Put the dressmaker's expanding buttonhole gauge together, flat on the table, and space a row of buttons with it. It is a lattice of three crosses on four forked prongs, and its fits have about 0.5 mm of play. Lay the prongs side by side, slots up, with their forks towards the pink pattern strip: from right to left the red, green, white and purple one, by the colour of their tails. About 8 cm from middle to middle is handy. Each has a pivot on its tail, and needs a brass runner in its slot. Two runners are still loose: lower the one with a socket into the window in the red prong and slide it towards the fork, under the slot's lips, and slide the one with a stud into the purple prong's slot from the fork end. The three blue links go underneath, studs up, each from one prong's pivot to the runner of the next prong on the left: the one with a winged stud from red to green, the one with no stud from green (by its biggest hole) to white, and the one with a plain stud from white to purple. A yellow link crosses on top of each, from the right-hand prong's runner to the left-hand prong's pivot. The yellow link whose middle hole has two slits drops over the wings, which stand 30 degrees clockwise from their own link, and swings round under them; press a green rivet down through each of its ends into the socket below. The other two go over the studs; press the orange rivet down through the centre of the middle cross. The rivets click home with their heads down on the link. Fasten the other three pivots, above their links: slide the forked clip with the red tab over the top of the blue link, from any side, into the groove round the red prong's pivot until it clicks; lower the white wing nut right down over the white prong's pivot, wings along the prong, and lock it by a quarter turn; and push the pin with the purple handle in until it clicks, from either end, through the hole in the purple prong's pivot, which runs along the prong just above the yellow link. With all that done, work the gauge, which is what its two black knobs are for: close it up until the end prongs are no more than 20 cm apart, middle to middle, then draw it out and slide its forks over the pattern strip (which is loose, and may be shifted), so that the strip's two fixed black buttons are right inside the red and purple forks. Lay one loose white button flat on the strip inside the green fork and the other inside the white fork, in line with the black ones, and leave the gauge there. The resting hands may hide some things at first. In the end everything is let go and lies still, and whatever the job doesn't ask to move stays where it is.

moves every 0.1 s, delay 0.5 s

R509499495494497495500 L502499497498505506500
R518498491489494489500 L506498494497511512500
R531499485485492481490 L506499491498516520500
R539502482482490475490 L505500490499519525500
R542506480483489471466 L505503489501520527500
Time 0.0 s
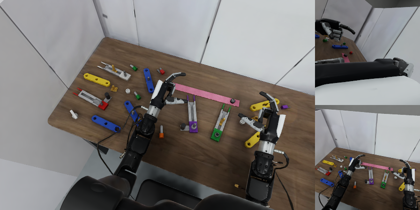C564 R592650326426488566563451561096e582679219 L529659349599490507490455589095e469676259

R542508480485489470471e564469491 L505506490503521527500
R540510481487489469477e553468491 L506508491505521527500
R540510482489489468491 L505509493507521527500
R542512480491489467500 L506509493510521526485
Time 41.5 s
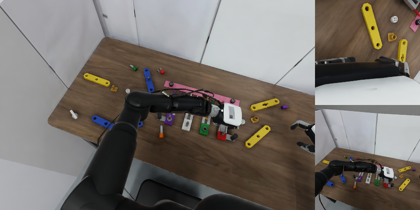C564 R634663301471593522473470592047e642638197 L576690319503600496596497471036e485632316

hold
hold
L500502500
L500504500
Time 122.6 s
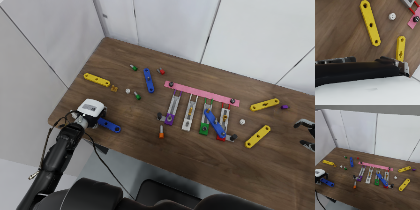C564 R636661302471593523474469591048e653590219 L437690325501600495543504590044e411650238

L501504499
L500504499
L500504499500500500471
L501504499499500500471
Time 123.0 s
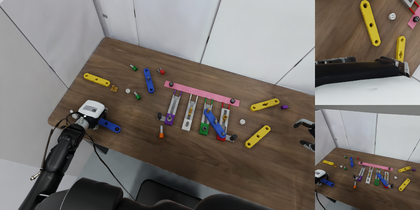C564 R636661302471593523474469591048e653590219 L437692325501600495543504590044e412651237

L501502499499500499488
L501502498499500499491
L500502499499500500491
L500501499500500500491
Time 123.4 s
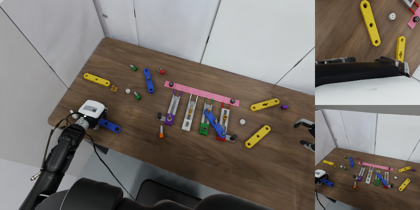C564 R636661302471593523474469591047e653590219 L437692325501600496543503590037e412651237

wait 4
L500485500
L501468499
L517452503501503500490
L531442509503507502490
L552454512504511501490
L564465514505513500490
L571479513504514499490
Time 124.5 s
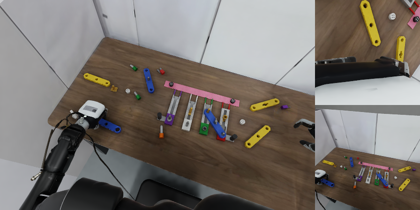C564 R636661302471593523474469591047e653590219 L438691324502600494543505590030e412651238

L575484513505515498490
L576488512504515497490
L577489511504514497490
L577489512504514497490
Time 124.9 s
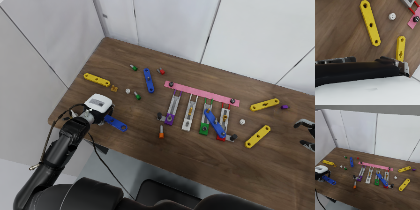C564 R636661302471593523474469591047e653590219 L450677324499600491551508586030e411649248

L578489511503515496490
L574490511503515497490
L571491511503515498490
L573491510503514498490
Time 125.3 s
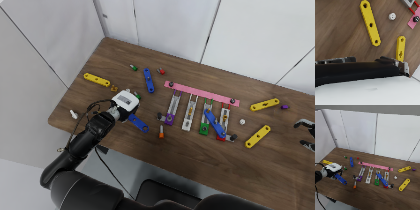C564 R636661302471593523474469591047e653590219 L473675325497600492564508577030e420656262

L574490510503513498490
L575490509502512499490
L575490509502512499490
L560493507502510499490
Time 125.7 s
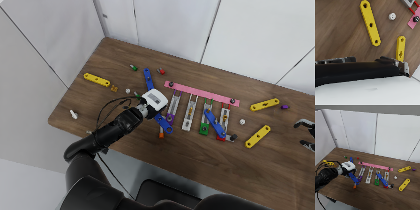C564 R636661302471593523474469591047e653590219 L500675326498600494577505564030e434658281

L544496505502508498490
L522500503501504498490
L507503503e506505495
L500503502e502506494
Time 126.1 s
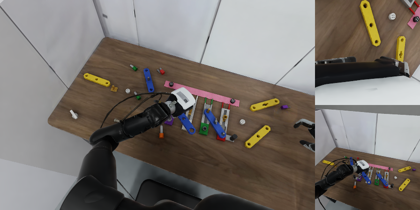C564 R636661302471593523474469591047e653590219 L530674328497600494587505548030e455658294

L500502502
hold
L499498502
L500496502
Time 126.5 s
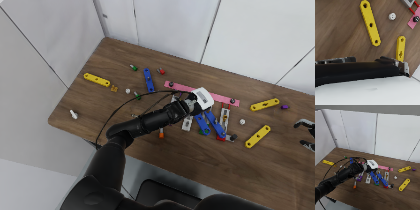C564 R636661302471593523474469591047e653590219 L544675329497600496592505540030e467657298

L500496503
L500496503
L500496503
L499497502
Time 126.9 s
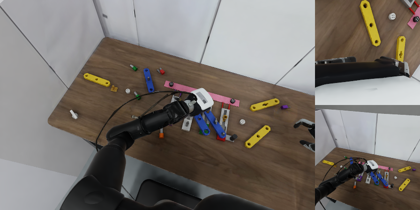C564 R636661302471593523474469591047e653590219 L544677329497600495592505540030e467659296

L499498501
hold
hold
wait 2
L499502501
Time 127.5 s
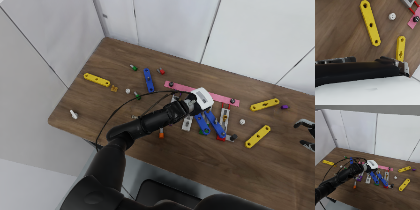C564 R636661302471593523474469591047e653590219 L544676329498600496591504540030e468659296

L499503501
L499505501
L499505501
L499507500
L500508500
L500509500
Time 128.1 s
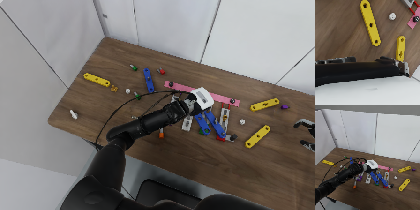C564 R636661302471593523474469591047e653590219 L544676329499600496592503540030e467659296

L500510499
L499510499
L499510499
L501506503
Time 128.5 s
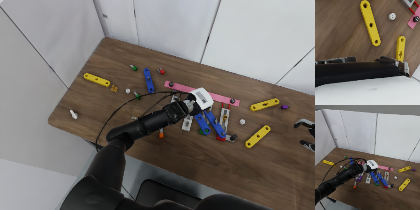C564 R636661302471593523474469591047e653590219 L544677330499600497591502541030e467659295

L503503508
L503501510
L503500511
L503498508
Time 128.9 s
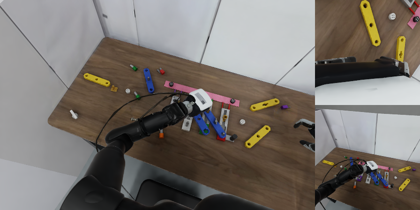C564 R636661302471593523474469591047e653590219 L544680330499600497591502541030e466660294

L503498507
L503499507
L504499508
L503501505
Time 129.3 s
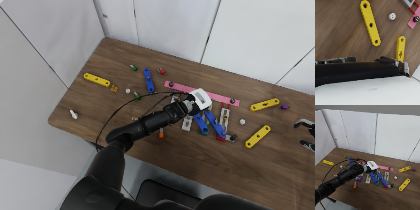C564 R636661302471593523474469591047e653590219 L544682332498600496591503541030e467660295

L501503502
L501504500
L501505499
L501504499
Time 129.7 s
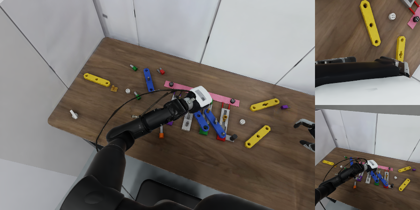C564 R636661302471593523474469591047e653590219 L545682335498600496591503541030e467659296

L501502498
L501501498
L501501498
L501502498
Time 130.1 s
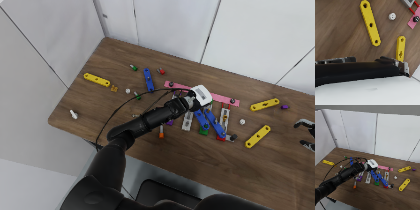C564 R636661302471593523474469591047e653590219 L545682336498600497591503541030e468659296

L501501499
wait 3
L500502499
L499504499
L499505499
L498506499500499500490
L498506499
L499506499
L499506500
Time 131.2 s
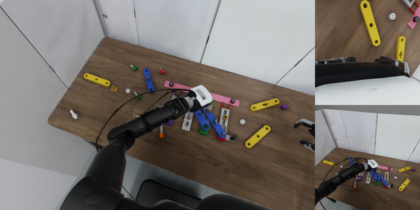C564 R636661302471593523474469591047e653590219 L546683336498600497591503541030e468659296

L500506501
L500504501
L499502501
hold
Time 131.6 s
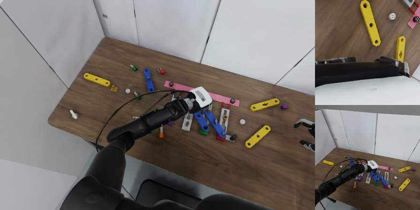C564 R636661302471593523474469591047e653590219 L546684335498600497591503541030e467660295

hold
hold
L499503500
L499505500
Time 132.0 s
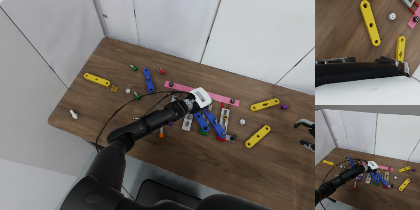C564 R636661302471593523474469591047e653590219 L546686336499600497591503541030e467660294

L499507499
L499507499
L499505499
L499502499
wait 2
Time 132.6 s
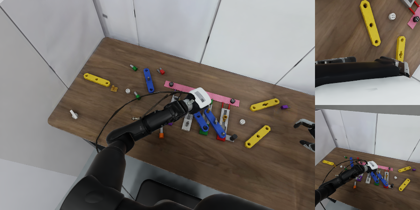C564 R636661302471593523474469591047e653590219 L546687336499600497591502541030e467660294

L498501499
L497501498
L496501498
L498500497
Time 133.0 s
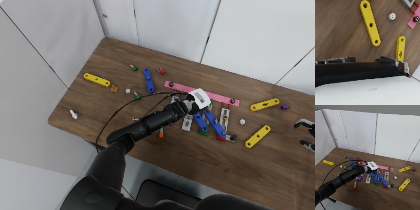C564 R636661302471593523474469591047e653590219 L545688336499600497591502542030e467661293

L498499498
L499500499
L499500499500500501528
L499500500500500501528
L499500499499500501515
L499498501500500500505
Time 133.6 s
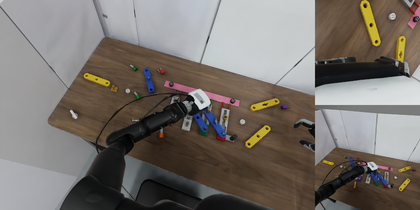C564 R636661302471593523474469591047e653590219 L545688335499600497591502541030e467661293

L499499501
hold
hold
hold
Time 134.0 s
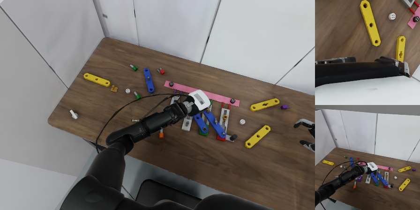C564 R636661302471593523474469591047e653590219 L545689334498600497591503541042e467661293

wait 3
L501495501
L501490501
L500476501
L499462502
L479458511502490498489
L459459519502480498489
L442474523502476497484
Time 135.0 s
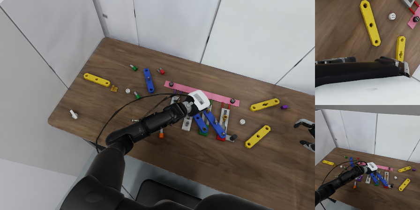C564 R636661302471593523474469591047e653590219 L544689334497600496591504541043e466661293

L436487523503477495488
L431498522503476495500e471516470
L429504521503475495500e479520464
L431506519502474495500
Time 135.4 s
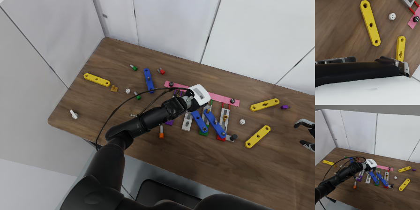C564 R636661302471593523474469591047e653590219 L540676335498600495588504547042e465658296

L433508517502473496500
L432506520502468499500e485502487
L457505513501479500500e491500495
L486504503499493500500
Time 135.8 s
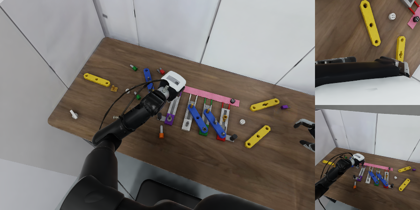C564 R636661302471593523474469591047e653590219 L520670345504600500572497570028e455659294

L499502499
hold
hold
hold
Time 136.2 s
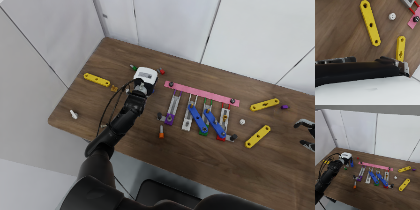C564 R636661302471593523474469591047e653590219 L492671355507599508538490592028e449663285

L486501504501495499500
L472502509503490498500
L453506515499479500500e516510492
L442511518494471502500e588524494
L444515518492470499500
L452521516493470494500
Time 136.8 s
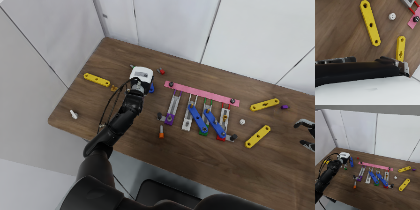C564 R636661302471593523474469591047e653590219 L490671356506599508535490593028e448662285

L446517519495471497500e539492521
L440508522498472499500e532486528
L463508518499480496500
L479508514499487496500
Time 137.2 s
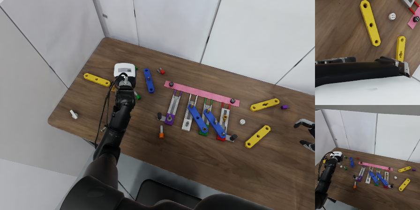C564 R636661302471593523474469591047e653590219 L470673363501600509506491599028e457667282

L489506508500494499500
L495505504e518496506
L498504501e522497504
L505506501
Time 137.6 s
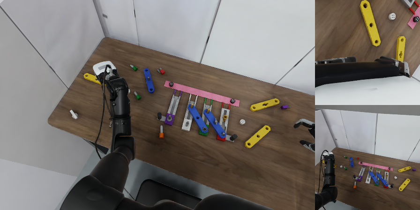C564 R636661302471593523474469591047e653590219 L448678369499600504470496595028e470665287

L507505502
L503502502
hold
hold
